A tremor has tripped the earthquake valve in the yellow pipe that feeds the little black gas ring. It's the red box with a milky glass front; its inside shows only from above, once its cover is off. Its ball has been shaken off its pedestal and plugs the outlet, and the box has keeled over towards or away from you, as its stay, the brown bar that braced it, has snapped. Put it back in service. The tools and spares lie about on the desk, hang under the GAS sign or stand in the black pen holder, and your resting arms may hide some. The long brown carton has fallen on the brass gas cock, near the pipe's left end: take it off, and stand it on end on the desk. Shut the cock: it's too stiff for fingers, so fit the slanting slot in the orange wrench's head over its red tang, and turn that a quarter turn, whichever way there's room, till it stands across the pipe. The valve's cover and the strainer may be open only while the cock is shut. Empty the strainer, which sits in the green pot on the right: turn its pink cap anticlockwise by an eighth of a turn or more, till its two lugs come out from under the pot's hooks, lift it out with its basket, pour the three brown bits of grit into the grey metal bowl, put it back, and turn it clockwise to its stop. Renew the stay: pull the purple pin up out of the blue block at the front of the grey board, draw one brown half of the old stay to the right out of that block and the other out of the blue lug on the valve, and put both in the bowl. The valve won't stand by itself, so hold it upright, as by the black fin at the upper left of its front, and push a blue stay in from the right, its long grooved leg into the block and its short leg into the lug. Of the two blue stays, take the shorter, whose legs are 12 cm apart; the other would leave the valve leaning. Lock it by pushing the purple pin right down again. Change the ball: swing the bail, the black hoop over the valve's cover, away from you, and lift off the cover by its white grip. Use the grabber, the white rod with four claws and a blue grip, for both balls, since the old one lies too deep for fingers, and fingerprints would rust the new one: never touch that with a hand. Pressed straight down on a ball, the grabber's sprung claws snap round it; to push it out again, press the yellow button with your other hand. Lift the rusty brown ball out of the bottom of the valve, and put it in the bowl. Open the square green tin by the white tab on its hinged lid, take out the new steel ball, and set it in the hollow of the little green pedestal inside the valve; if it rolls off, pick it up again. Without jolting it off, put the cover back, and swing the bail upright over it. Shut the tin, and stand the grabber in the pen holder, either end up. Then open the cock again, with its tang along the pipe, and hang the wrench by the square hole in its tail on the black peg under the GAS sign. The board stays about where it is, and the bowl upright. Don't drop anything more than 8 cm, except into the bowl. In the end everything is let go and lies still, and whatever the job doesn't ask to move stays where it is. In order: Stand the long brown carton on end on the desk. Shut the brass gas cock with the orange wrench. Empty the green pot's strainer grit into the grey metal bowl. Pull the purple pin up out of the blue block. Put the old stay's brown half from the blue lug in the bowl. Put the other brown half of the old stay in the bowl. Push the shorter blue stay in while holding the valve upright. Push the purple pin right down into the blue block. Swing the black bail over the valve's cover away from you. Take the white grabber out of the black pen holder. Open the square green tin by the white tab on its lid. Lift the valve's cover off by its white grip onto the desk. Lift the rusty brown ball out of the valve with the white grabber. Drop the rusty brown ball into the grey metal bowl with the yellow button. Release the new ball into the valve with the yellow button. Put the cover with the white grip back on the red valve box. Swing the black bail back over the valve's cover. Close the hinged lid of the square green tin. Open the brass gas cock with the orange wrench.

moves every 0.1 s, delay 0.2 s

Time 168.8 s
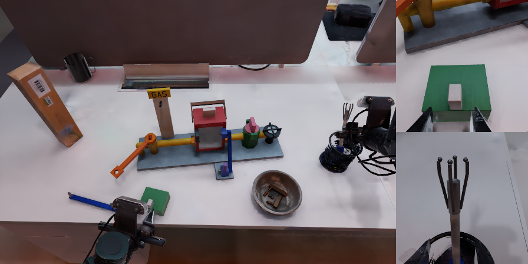C551 R602646368499558581600506497035 L458666320525540588596500473025

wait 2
R500504505 L502500505501501499500
R500507511501500500500 L504500510
R500511515 L506501513502501499500
R500511517 L506502514
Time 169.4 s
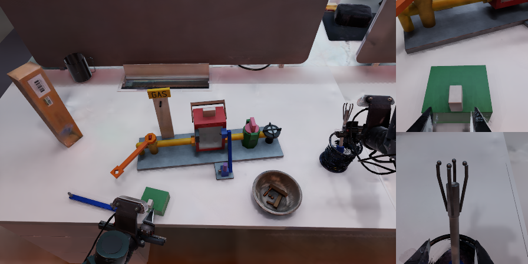C551 R602647370499558581600506497035 L458667321524540588596500473025

R500508515 L504502511
R499507511 L503501508501501500500
R500503506501500501465 L502501504
R500501503501500501465 L501500502
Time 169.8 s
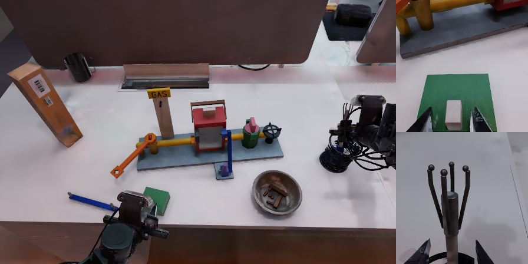C551 R602650374499558581600506497035 L460668325524539589596500474025

R500499502501500501480
R500499502501500501491
R500499502501500501491
R500499502500500501491
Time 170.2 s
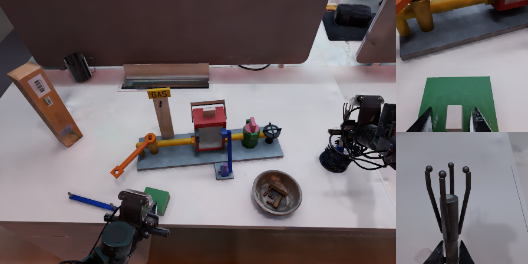C551 R602651375499558581600506497010 L460668326524539589596501474025

L501500500500501499482
L501500500500500500482
L501500499500500500491
hold
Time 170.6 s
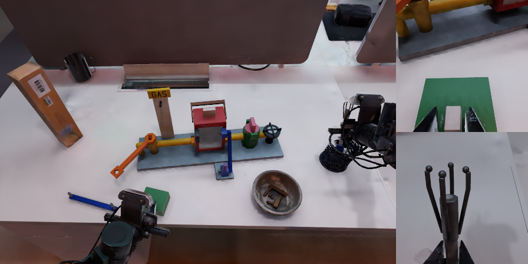C551 R602651376499558582600507497010 L460668326525539589596500473012

hold
hold
R500489500503500499491
R500478500506500499491
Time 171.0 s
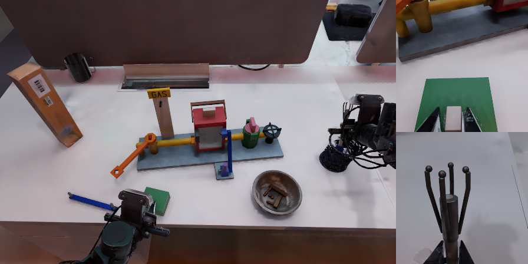C551 R602651376499558581600507497010 L460668326525539589596500473012

R500456498512500499491 L498504498488500504490
R499440497516499499491 L497506496476501507490
R499434494517499496491 L498504498470501508504
R499435492516498494491 L498501499469501507500
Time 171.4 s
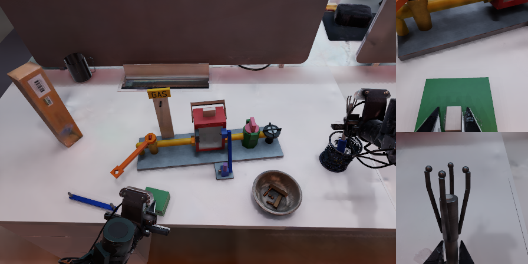C551 R602638375499548588600506498010 L460667327523549584596501473012

R496464481500492484491 L499501499469501507490
R492493470483486473491 L499500500469501507490
R490518464473482469491 L499500501469501507504
R491528464471480469491 L499499501469501507500
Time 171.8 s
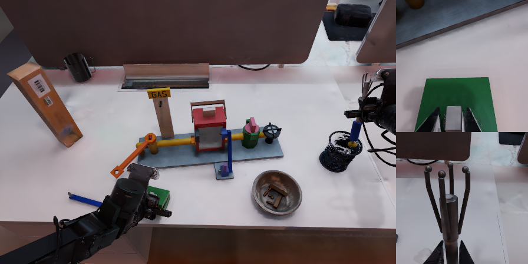C551 R600621369499546589599489507010 L461664330517577561596500473012

R491528466472476471491 L499499501470501507490
R492529468472474473491 L499499501470501507490
R492530468472472476491 L499500502470501507504
R492530467472470478491 L499499502470500507500
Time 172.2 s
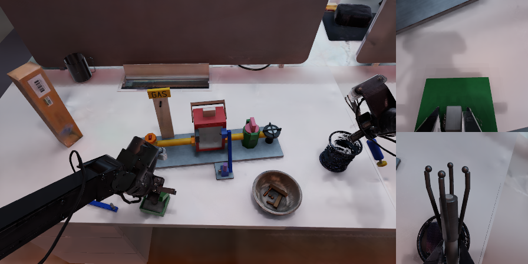C551 R597628359497572570586467538010 L462662333510594533596499473012

R493530467473468480491 L500500503470500506490
R493531467473466482491 L500500504471500506490
R493532468474465485491 L500500504477500505490
R493532469474464487491 L500501504483500503504
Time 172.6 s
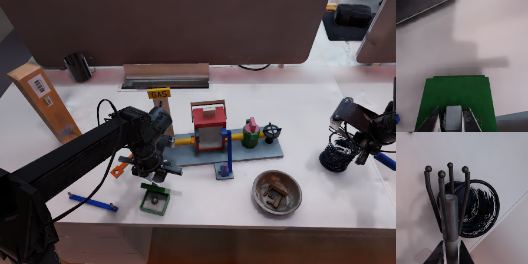C551 R593638349496591540556468577010 L463662338500600498596500474012

R491539466477467490491 L499500500491500502500
R489546463480470492491 L498499497496500501490
R489553460487482496491 L498499496498500500516
R489554462495492498491 L498499496498500500517
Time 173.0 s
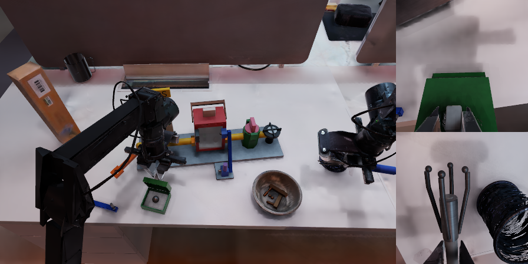C551 R588655337498600507510494599010 L464663341496598482596499474012

R492543468499498499491 L500488501506499499512
R493532475499499499491 L501477506515498498500
R497516485 L513462518523495497500
R499505492 L525454526526492497500
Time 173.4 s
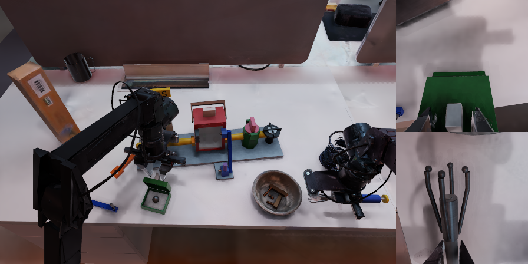C551 R584672324498600502503499600010 L464659341498599489597499474027

R501500496 L534455532528489497528
R501501494 L536456535530487498528
R501501494 L539458540532486498518
R500501495 L541460542533486497505
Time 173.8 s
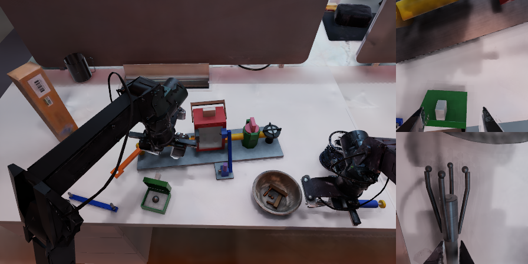C551 R583673323498600502503498600010 L476643352501597525599503484052

R500500497 L542470543534486497500
R500500498 L543475543535485497500
L537484535528488497500
L528491526521492497500
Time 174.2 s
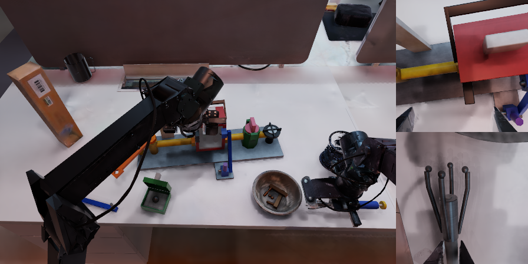C551 R583674323499600501503499600010 L492632365499581559600503498057

L513494515511495498500
L503495508506497499500
L499496503502498499500
L498496503
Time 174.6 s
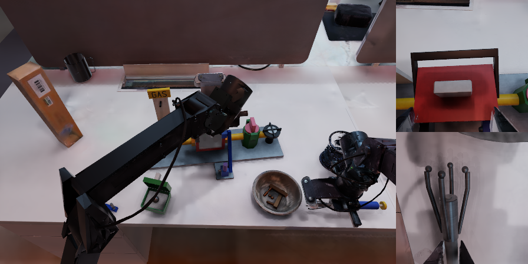C551 R583674323499600501503499600010 L502630372496566575600500506057

L498496502
L498498502
L499498501
L499499501
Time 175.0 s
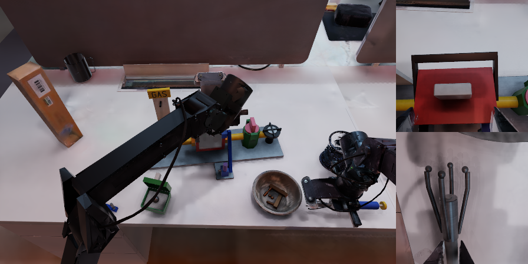C551 R583674323499600501503499600010 L502630372496566575600499506057

hold
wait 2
R501506501 L499506509
R501513502500499500491 L498514518
R501515501 L498517519
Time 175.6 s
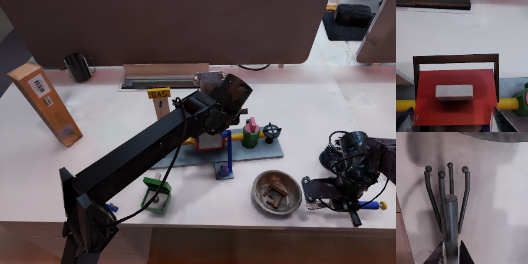C551 R583674322499600501503499600010 L502630373495565576600499507057

R501513501 L499515514
R501507501 L502506506500502500467
R501503501 L504503501500502501467
R501503501 L503503499499502501480
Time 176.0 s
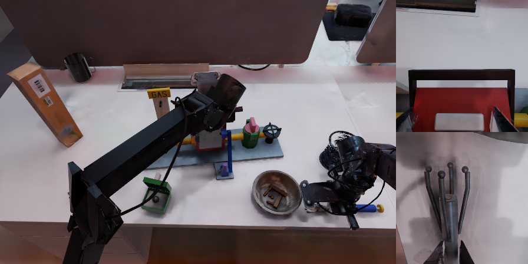C551 R583678322499600500503500600010 L500635379494565576600499509051

R501503501 L500503499499501501489
R501503501 L500503499499501501489
R501503501 L501503499499501501489
R501502501500500500527 L500503499
R501502501500500500527 L500503499
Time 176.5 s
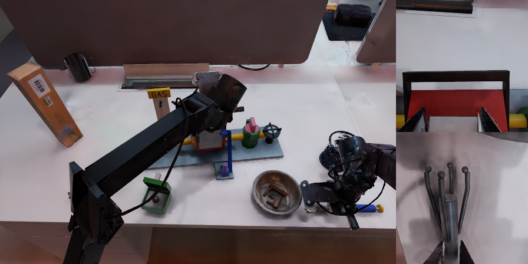C551 R583678322498600500502500600010 L501635380495564576600499508036

R500501500500500500519 L500503499
L500503499
L501502499
L501502499
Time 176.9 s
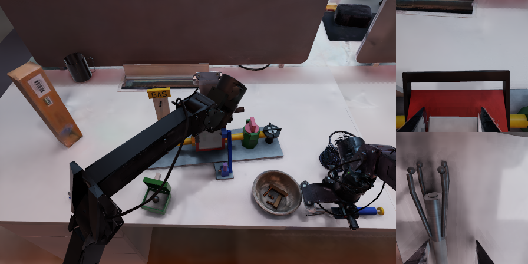C551 R584679322499600500502500600035 L501635380495564577600499508036

L501502499
R500479498499505501500 L499497497498500501490
R501459495497511502500 L498493495497500501490
R505463496497527504500 L498480480495500501490
R509479496496540505500 L500468465494500500490
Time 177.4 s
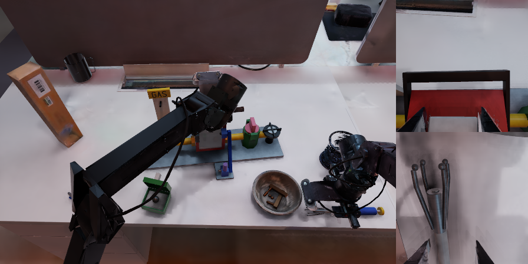C551 R584671323499600500507500600035 L501635380494566575600499508036

R511490497495545505500 L503468458495500500490
R511492499495546505500 L507477461496500499490
R511494499494546505505 L504485484
R510495500494546506505 L498488497502498498490
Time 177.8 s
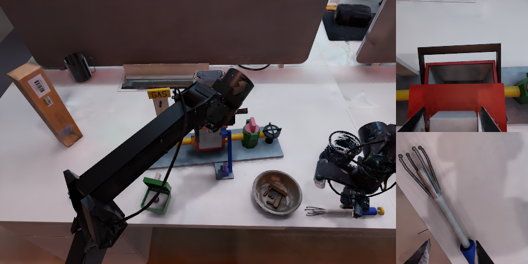C551 R589665322493600498556505583035 L503627366495572569600501505036

R510496500493546505507 L497489503504498499490
R510496500493547505505 L498489503504498498490
R511497499493547505500 L498489503504498498490
R510498500492546505500 L499488503504499498490
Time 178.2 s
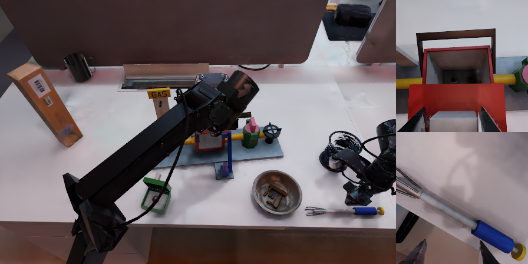C551 R594663322487599496592514538044 L503628365495574568600502506036

R511500501492546505500 L499489503504499499490
R510501501491546505500 L499493502503499500490
R510502501491546505500 L499496502
R511502501490545504500 L499497501
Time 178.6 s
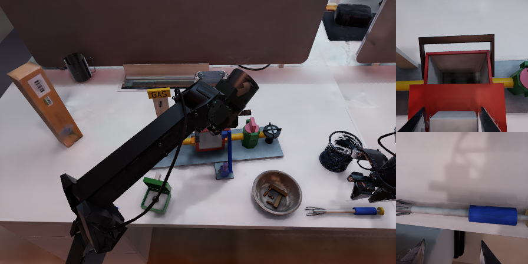C551 R599663322480598496597519487044 L502625365495572569600500507036

R511503501490545505500
R511504501489545505500
R512506501488545505500
R512507501488545505500
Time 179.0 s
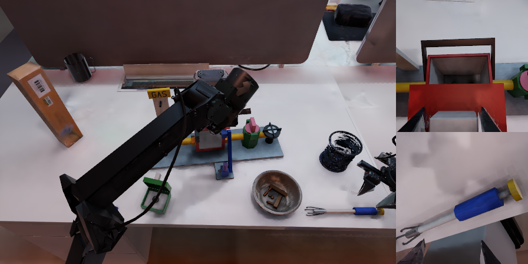C551 R605665321473596498568518429044 L502625366495571570600500507036

R512508501488545505500
R512509502488544505500
R510508502491534504500
R508506502493525504500
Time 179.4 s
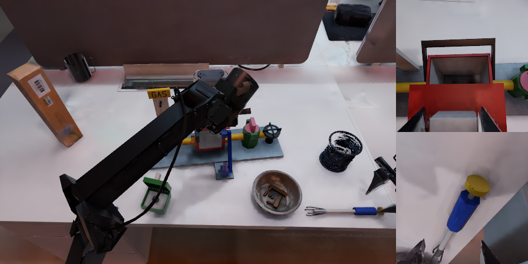C551 R609668320466594500519506402044 L502625366495571570600500507036

R504503502496514502500
R500501501499506501500
hold
hold
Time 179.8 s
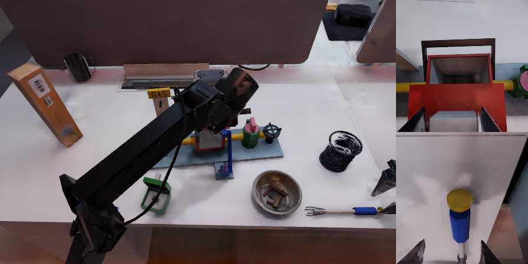C551 R612670321464593501498500400044 L502625366495571570600500507036

hold
hold
R497506498 L498513484498495498490
R495513495501499499500 L495526468497491496490
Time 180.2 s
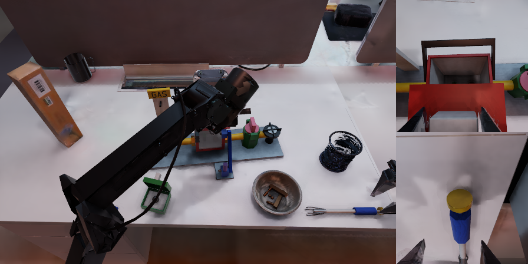C551 R611670321464593502497501400044 L502625366495571570600500507036

R493519497 L494542458495490496490
R493521500 L495550457495490495490
R494519500500499500500 L494557460495490496490
R495514500 L495559463495490497490
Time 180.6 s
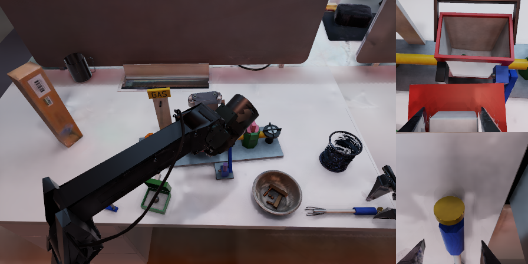C551 R608676319464593502498501400044 L498638351489575565598499518036

R497509500499500500465 L496560466495491497490
R498505500499500500465 L495562467495492498490
R500502500499500500479 L496552476497494499490
R500502500499500500490 L498543484497497499490
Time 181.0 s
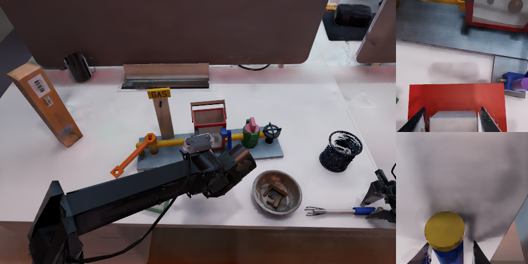C551 R607679319464593502498501400020 L495661337484579558596499529036

R498480500503496498490 L499530492
R496458500506491497490 L498522495497500501490
R491442505517481490490 L499513496498500502521
R487442509525473485490 L498510496498500502521
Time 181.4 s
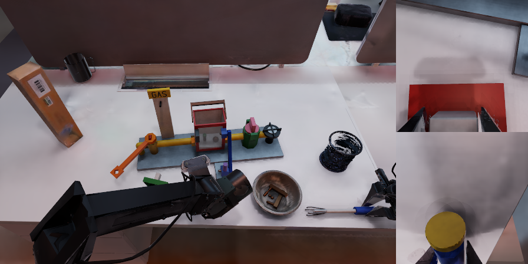C551 R607672319466594504502505400020 L494671334483580557595497531036

R481446513529469483490 L501491485496503501513
R480450515529469482490 L505474474494505500500
R476452519530469482490 L502456486492518491493
R473453521530470482490 L495449504492530483493
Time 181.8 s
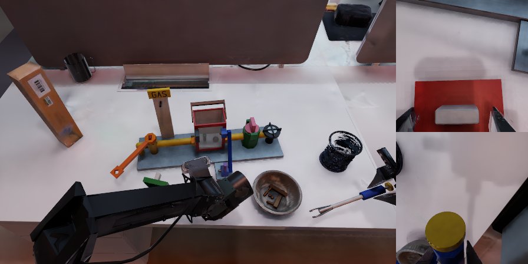C551 R601653323480595524535530411020 L495669332485581557596498529055

R469455523531470482490 L489449518500536482460
R467454525532469482490 L492453517509539484460
R464455527532469481490 L495458513517539488465
R461455528532470481490 L496459513523537490484
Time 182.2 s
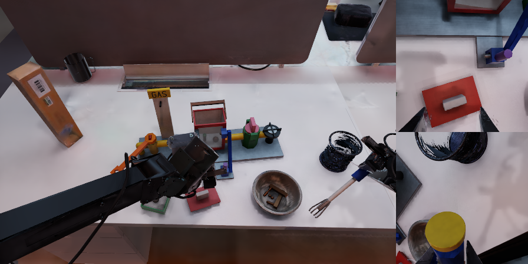C551 R588633331487583555576544452020 L491645336526579555596474492016

R457457529532470481490 L496461513529533494500
R456458531533470481490 L496462512532531496500
R451459532533471482490 L497464511534527499500
R447459533532472483490 L497465510536525501500
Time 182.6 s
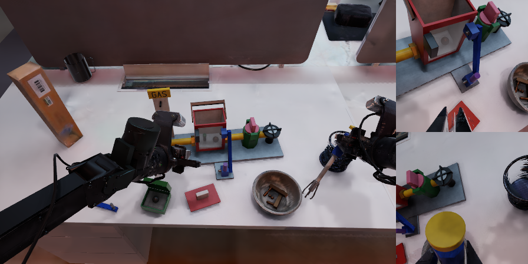C551 R572619341478562575595532501020 L487628342557555561581474448000

R444462534528477485490 L498476507528518502500
R443465535523482488490 L498485504520513502500
R444467535517489492490 L501495500510508501500
R444469535512494495490 L503501498504506500500
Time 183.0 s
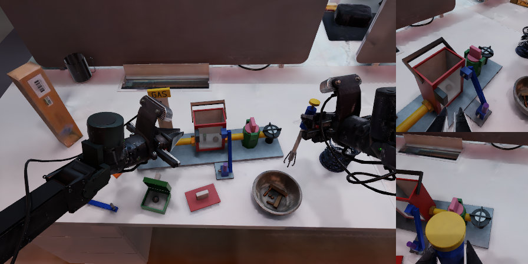C551 R550609353462544581592508539020 L484618347570531564568498427000

R443473535507498498490 L505503497500504500500
R442476536504501500490 L505504497499503500500
R442481535503502501490 L504504498499503500500
R441483534 L503504498
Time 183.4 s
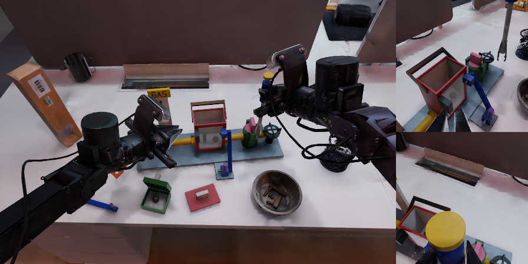C551 R527601367458540581589500546020 L484617347571529564567501425000

R452485528502501501490 L504504498
R464486521503500502490 L503503499
R484488512503501502490 L501502500
R495490506503501501490 L500501499
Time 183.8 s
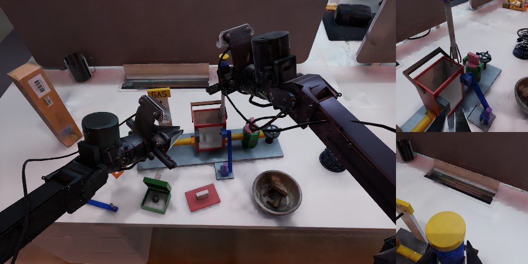C551 R507598378457540581588500547020 L484617346573529562565500424000

R501491503503501501490 L500501499
R501491503503501501490 L500501500
R500492503503501501490
R500492503503501501490
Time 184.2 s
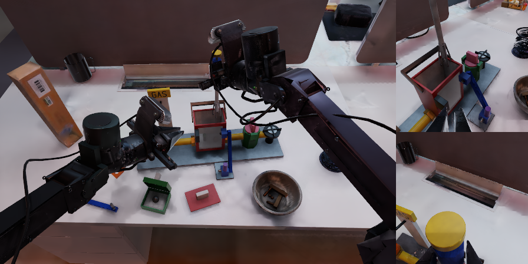C551 R506598379457540581588500547020 L484618346573530562565500424000

R500493502503501501490
R500494501
R500497501
R499499500
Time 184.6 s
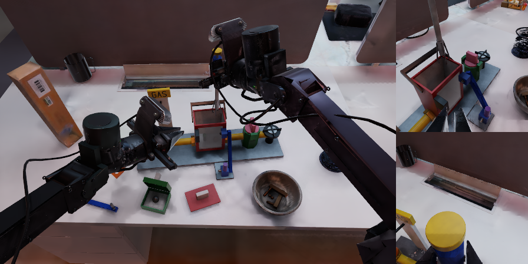C551 R506596380458538582589500546020 L484618346573529562565500424000

hold
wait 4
R500509501501500501490
R500518502502500501490
R500531502
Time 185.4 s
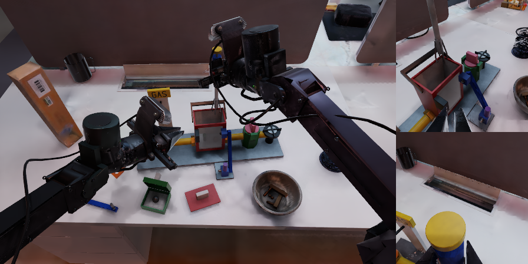C551 R506596380457537583589500546020 L485618346573529562565500424000

R501536501
R501540500
R501542501
R501535501
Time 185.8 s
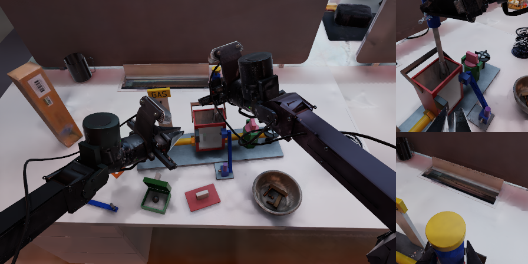C551 R506611380458537582589500546020 L485618346573529562565500424000

R502529501501500501490
R501520501
R501516501
R500514501
